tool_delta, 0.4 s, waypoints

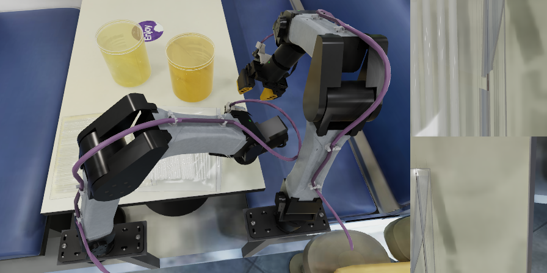R 137 599 487, -41 91 -2, 91 41 4, 65. L 44 639 352, -21 79 58, 96 27 -2, 2. Camera 696, 0 87 50, 100 0 0

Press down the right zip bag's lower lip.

R500499500500500501501 L499499502512500508498
